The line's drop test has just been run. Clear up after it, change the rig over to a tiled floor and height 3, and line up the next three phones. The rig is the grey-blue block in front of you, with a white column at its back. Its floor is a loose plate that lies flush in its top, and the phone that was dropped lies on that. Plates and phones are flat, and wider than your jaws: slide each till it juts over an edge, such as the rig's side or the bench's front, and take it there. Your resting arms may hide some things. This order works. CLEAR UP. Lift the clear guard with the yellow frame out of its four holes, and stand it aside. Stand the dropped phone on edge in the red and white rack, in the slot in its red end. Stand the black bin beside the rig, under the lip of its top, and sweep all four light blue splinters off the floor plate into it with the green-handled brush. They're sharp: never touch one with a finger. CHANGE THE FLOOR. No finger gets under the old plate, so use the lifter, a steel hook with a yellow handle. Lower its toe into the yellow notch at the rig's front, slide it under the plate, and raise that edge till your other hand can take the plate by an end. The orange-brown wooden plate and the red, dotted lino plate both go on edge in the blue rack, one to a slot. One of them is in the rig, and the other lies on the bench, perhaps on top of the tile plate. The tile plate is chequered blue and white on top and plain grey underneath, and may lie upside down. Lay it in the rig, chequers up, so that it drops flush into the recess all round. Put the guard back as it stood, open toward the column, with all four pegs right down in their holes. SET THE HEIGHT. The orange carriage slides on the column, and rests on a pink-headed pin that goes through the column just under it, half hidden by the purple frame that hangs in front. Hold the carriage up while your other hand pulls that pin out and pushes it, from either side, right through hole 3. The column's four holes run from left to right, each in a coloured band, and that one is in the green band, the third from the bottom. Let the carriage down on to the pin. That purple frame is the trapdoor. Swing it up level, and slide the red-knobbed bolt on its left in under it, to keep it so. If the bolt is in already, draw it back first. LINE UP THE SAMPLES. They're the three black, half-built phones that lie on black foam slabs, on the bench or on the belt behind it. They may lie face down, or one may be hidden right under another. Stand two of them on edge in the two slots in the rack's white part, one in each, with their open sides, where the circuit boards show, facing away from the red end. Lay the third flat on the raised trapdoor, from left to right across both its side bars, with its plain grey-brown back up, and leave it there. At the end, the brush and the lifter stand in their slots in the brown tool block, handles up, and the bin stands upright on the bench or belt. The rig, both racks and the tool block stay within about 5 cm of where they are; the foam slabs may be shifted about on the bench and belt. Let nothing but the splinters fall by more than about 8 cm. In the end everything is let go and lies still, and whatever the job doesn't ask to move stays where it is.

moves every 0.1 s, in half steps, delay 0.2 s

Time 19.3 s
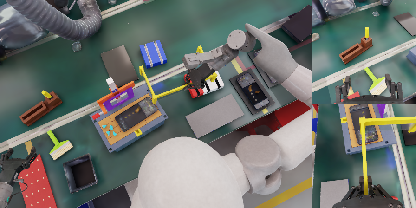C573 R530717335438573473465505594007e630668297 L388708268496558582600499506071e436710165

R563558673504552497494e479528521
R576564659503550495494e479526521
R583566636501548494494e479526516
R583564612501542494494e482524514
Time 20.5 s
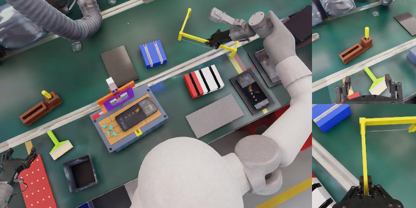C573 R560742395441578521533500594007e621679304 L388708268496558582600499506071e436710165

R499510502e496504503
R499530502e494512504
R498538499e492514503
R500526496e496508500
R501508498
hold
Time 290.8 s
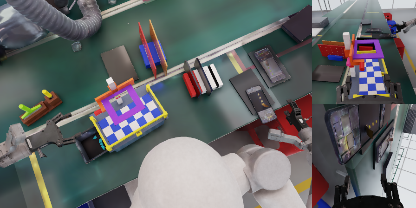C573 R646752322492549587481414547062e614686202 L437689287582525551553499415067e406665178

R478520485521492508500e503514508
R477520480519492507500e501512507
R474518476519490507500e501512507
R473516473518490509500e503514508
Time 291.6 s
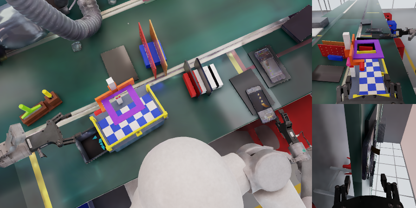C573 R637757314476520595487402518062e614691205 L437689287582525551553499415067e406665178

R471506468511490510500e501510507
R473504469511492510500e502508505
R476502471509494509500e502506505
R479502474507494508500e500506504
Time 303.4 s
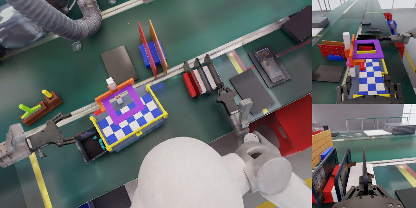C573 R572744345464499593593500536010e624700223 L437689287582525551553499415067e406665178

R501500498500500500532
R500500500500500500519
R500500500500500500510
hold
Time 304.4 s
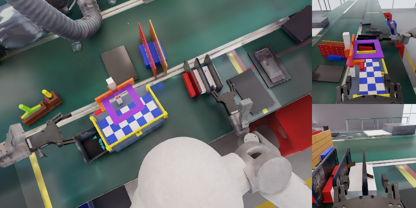C573 R573743344464498593593500536066e624698223 L437689287582525551553499415067e406665178

R517464524490480475500
R514466545491474469500
R513468542490474471500
R515468543490474471500
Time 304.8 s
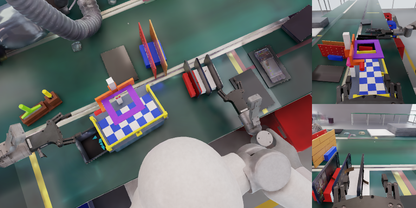C573 R577734344456507590589492544066e631685223 L437689287582525551553499415067e406665178

R514468545492474471500e515478528
R516468545493474470500e509498522
R522462551493478472500
R518460551493476472500
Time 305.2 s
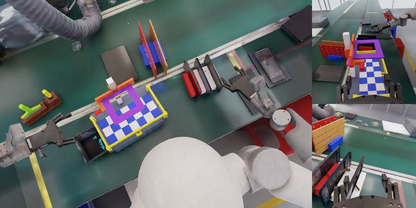C573 R579728352443524578576479562066e638676232 L437689287582525551553499415067e406665178

R517466548492474471500e513502555
R518466549492476471500e510514561
R518456555495478473500
R514458554493476472500
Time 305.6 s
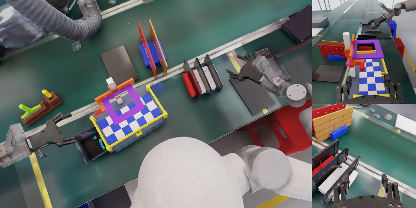C573 R582723361436542564557471576066e641674242 L437689287582525551553499415067e406665178

R515464552492474471500
R518466551492474471500e500488591
R518466551492476471500e493490592
R516458554495478473500
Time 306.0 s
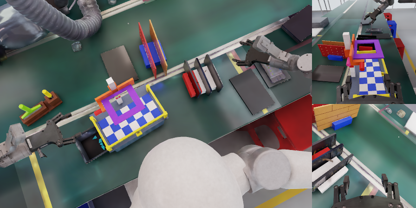C573 R585716370436559549535467587066e642671258 L437689287582525551553499415067e406665178

R514460554495476473500
R513462551493474474500
R513462551491476473500
R508474535496488485500
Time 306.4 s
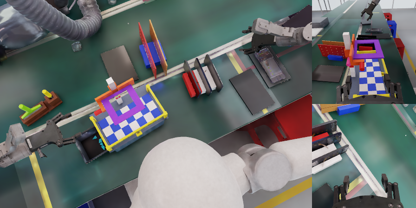C573 R589710379442574533512468594066e640667276 L437689287582525551553499415067e406665178

R498486517
R501496503
hold
hold
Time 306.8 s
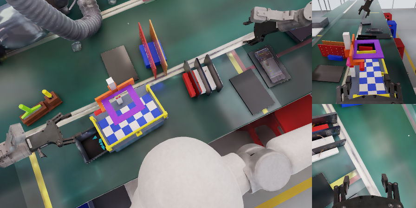C573 R590706384447580526501470595066e636662287 L437689287582525551553499415067e406665178

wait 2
R506518505499498493500e496496509
R526568515495496478500e488490525
R554630522491492460500e475484548
R586672515485484444500e460480563
R615674505482478431500e450478571
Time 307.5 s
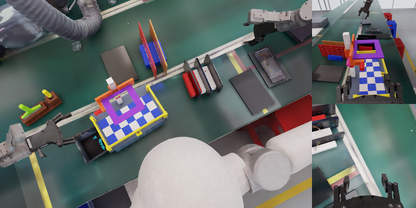C573 R594715387455586525497470595066e634661291 L437689287582525551553499415067e406665178

R636646499484474428500e443480570
R637604498486470433500e445486562
R621566494485474444500e452494548
R576532495490484466500e467498531
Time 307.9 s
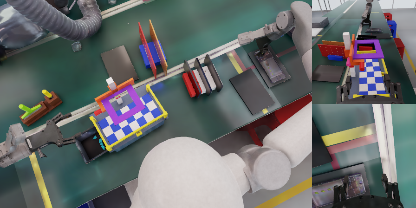C573 R618745389496599512470487595066e625657303 L437689287582525551553499415067e406665178

R530514497495492487500e487500514
R510504498
hold
hold
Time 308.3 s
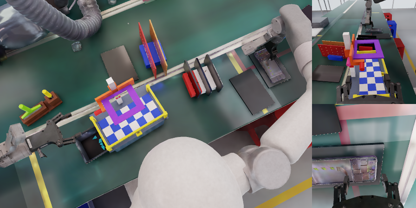C573 R631752388515599507460500591066e620656309 L437689287582525551553499415067e406665178

hold
R500506500
R501508498
R501508498
R501508498
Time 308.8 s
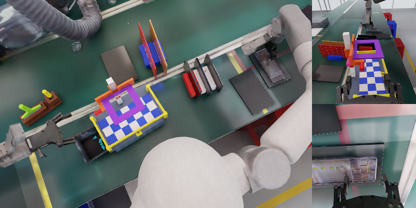C573 R631752388516598507459500591066e619656309 L437689287582525551553499415067e406665178

R501510498
R501510498e489490508
R499510497e488490510
R504504502
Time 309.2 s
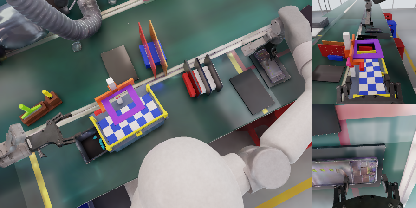C573 R631754388515599507459500591066e619656309 L437689287582525551553499415067e406665178

R499506502
R501506498
R502508496
R501510498
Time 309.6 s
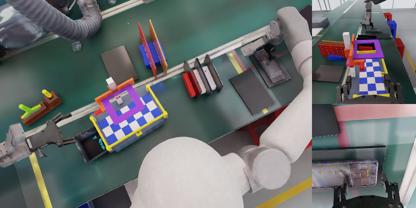C573 R631755388516599507459500591066e617655311 L437689287582525551553499415067e406665178

R501512498
R501508498
R499508497
R498508499
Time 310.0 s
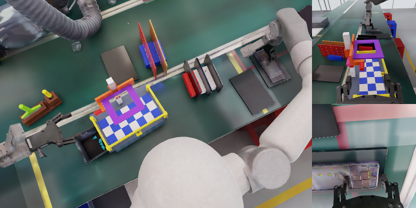C573 R631757388516598507459500591066e617656311 L437689287582525551553499415067e406665178

R500510500
R501508498
R500500500
R500500500
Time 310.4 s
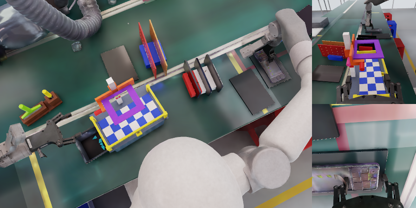C573 R631758388516599507459500591067e616656311 L437689287582525551553499415067e406665178

R500498500
R501498498
R499496497
hold
hold
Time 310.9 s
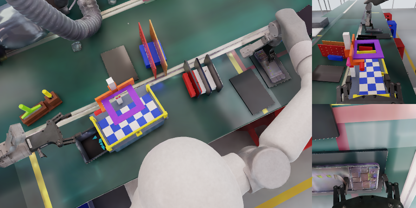C573 R631757388516599507459500591067e616656311 L437689287582525551553499415067e406665178

hold
hold
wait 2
R502500501500500500460
R502500501500500500460
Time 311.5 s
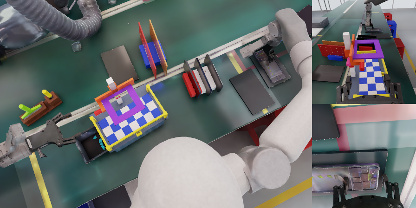C573 R631757388516599507459500591067e617656311 L437689287582525551553499415067e406665178

R499500502500500500460
R499500502500500500460
R499500502500500500460
R499500502500500500460
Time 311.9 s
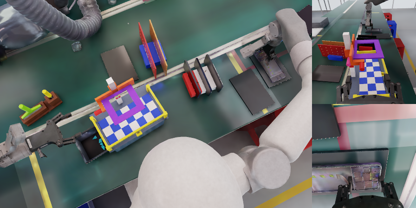C573 R631757388516598507459500591051e617656311 L437689287582525551553499415067e406665178

R500490500
R500480500
R495478491
R494482481502504501490
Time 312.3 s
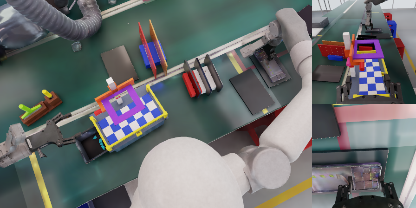C573 R631756388516599507459500591051e617656311 L437689287582525551553499415067e406665178

R491486473
R491486473499506502490
R490486475
R493488483
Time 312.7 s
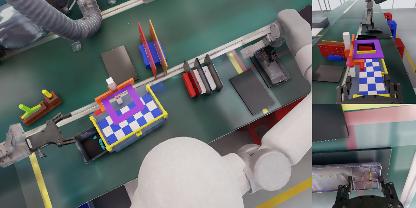C573 R630753384516598507461500592051e622654306 L437689287582525551553499415067e406665178

R492490480502504501490
R492488476
R490488475500504500490e519498474
R490486480499504502490e515498478
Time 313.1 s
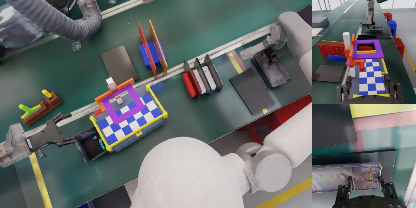C573 R629751379516598506464500593051e626655301 L437689287582525551553499415067e406665178

R491486482499504502490
R494490484
R494492486502502501490
R495492488
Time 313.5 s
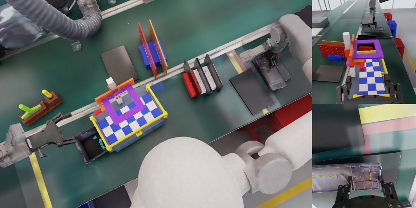C573 R628749375516599505466501594051e630656297 L437689287582525551553499415067e406665178

R492490489502504501490
R494490490
R494492490
R495494491
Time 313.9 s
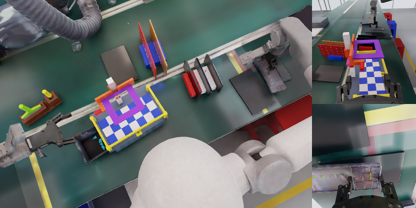C573 R627748372517598506468500595051e633658293 L437689287582525551553499415067e406665178

R495494493499502502490
R495494493
R495494493
R496494494
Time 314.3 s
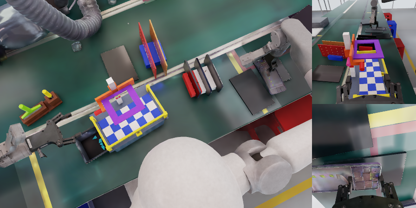C573 R627747370516599505469500595051e634661291 L437689287582525551553499415067e406665178

R496492494500502500490
R496494494
R496494494
R496494494502502501490
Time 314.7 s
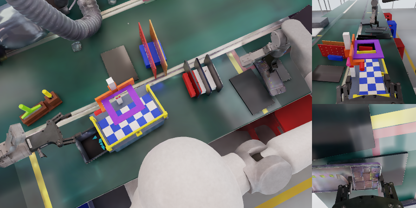C573 R626746368516599505470501595051e635662289 L437689287582525551553499415067e406665178

R495494493
R495494493
R496494494
R500498496
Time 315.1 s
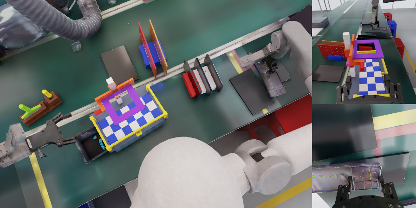C573 R626746367516599505471500596051e636664287 L437689287582525551553499415067e406665178

R501502494
hold
hold
hold
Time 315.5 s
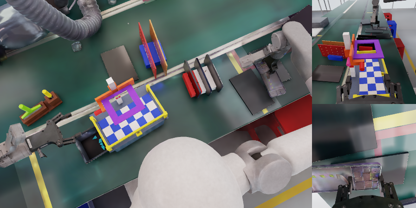C573 R625745366516599506471499596051e636664286 L437689287582525551553499415067e406665178

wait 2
R496506494500502500490e501500498
R485520475499506502490e505504489
R475534450496508503490e510510474
R471540428496510505490e515510460
R476534422498510504490e517504451
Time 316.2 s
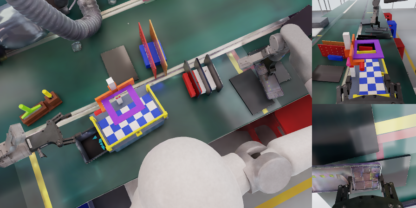C573 R623747363516599505474499596051e637665284 L437689287582525551553499415067e406665178

R485524417498512499490e519494447
R496514422498512495490e515486452
R501504438500510496490e511484459
R503500462500506496490e507486472
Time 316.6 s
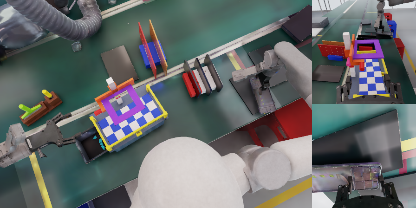C573 R619753348515599503482500598051e640665276 L437689287582525551553499415067e406665178

R502500483e503492488
R500500496
hold
hold
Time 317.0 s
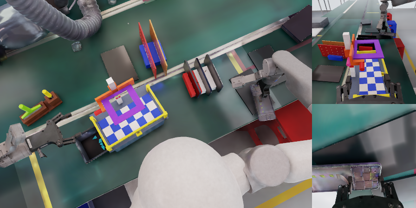C573 R619753342517598502486500599051e641663271 L437689287582525551553499415067e406665178

hold
R501508498e501502498
R500522496e500504500
R498526495e500504500
R499514497e500502500
hold
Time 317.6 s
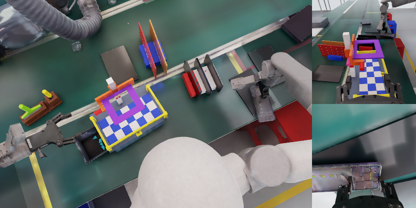C573 R619756341517598502486500599051e641664271 L437689287582525551553499415067e406665178

hold
hold
hold
hold
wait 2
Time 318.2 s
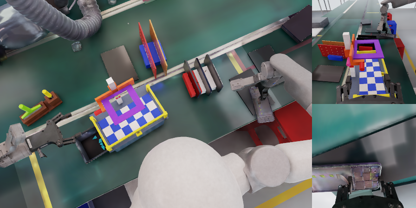C573 R619757341517598502486500599051e641664271 L437689287582525551553499415067e406665178

hold
R500500500500500500514
R500500500500500500511
R500500500500500500510
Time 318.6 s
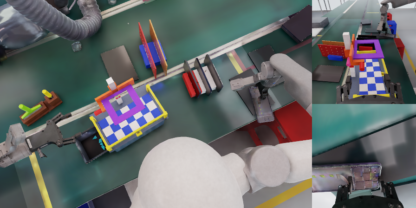C573 R619757341517598502486500599052e641664271 L437689287582525551553499415067e406665178

hold
hold
hold
hold
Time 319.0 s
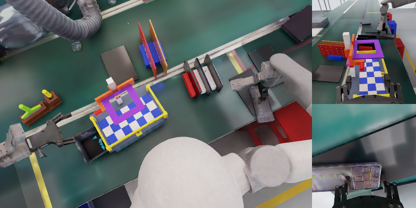C573 R619757341517598502486500599061e641664271 L437689287582525551553499415067e406665178

R500478504497500501500
R498456508494500499500
R498466513
R498488508
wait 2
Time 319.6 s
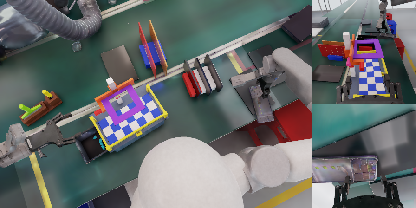C573 R619751342518598499486503599061e641664272 L437689287582525551553499415067e406665178

hold
R511498496500504504500e503502486
R538498485501514516500e508506457
R572498471503526530500e512510421
R602492459509536540500e511512392
R620480450518544545500e501514376
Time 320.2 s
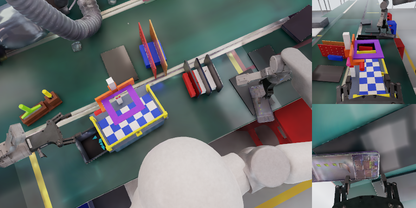C573 R623751340509600499491502600061e642665266 L437689287582525551553499415067e406665178

R628470442526546542500e490514370
R622462441532544535500e482512382
R601462447532536527500e478508405
R568474462522524513500e483504438
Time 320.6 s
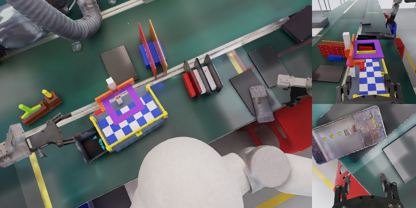C573 R645746330480597515520489597061e642667244 L437689287582525551553499415067e406665178

R532490480509510504500e493502474
R507496495
hold
hold
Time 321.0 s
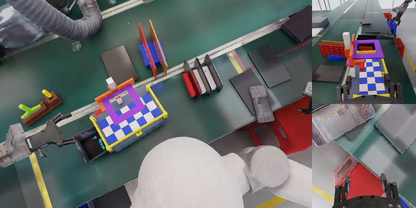C573 R657742324475592531534479592061e639669232 L437689287582525551553499415067e406665178

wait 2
R496502498499504502500e499500497
R493506492500512509500e497504492
R488512483499522520500e493512483
R486520473499534530500e488518474
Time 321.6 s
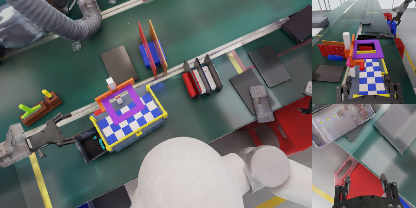C573 R656742324474591531537479591061e639669232 L437689287582525551553499415067e406665178

R482526469499542539500e484524468
R475530464497550547500e479530461
R470530461496556554500e474536458
R466532461495558560500e468540456
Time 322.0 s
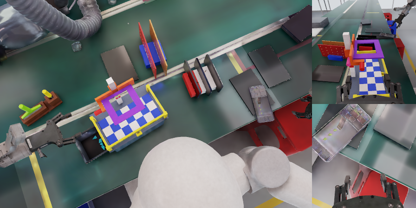C573 R652745319461583539562492578061e636673227 L437689287582525551553499415067e406665178

R461532461494562568500e464544456
R456530463493562574500e459546456
R455530465492560576500e454546458
R455526469493556579500e452548461
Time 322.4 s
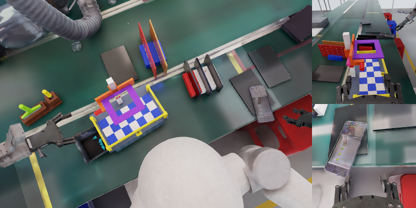C573 R645750312447563557584530545061e630680218 L437689287582525551553499415067e406665178

R456524472495554580500e449548464
R457522475495550580500e447546467
R459520475495544578500e447544472
R463516480500538573500e451540478
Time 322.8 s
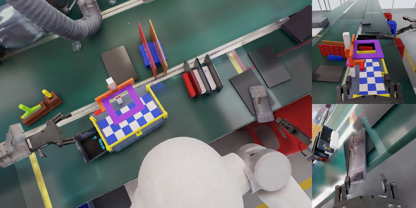C573 R636754307446534577564576512061e620689210 L437689287582525551553499415067e406665178

R469514482502534565500e453536482
R471512486501528556500e458530486
R478512487501520547500e465524490
R483510489503514535500e476518495
